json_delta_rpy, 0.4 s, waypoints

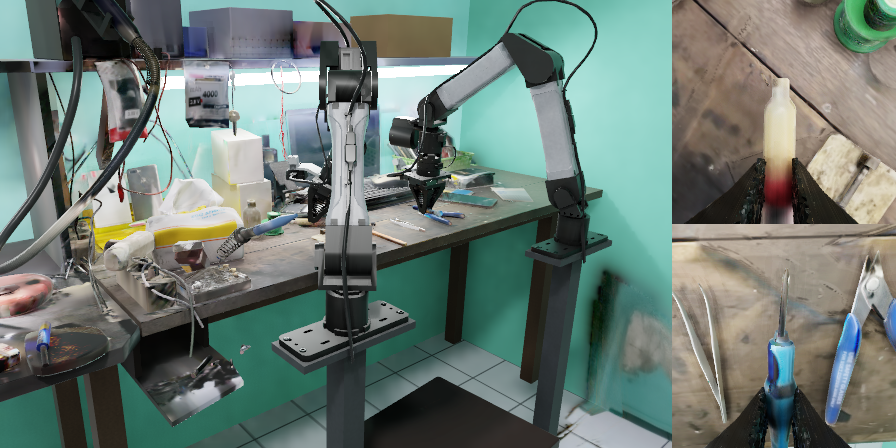R 334 -218 43, 8 -4 -100, -6 -100 4, 17. L 373 93 67, 31 27 -91, 65 -76 0, 18. Camera -567 785 416, 75 -60 -30, -62 -78 1

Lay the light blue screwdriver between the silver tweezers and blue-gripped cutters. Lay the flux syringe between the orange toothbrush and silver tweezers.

{"right": {"position": {"x": 8.1, "y": 1.5, "z": -25.1}, "rotation": {"roll": 1.8, "pitch": -3.0, "yaw": 3.4}, "grip": 0.01}, "left": {"grip": 0.04}}
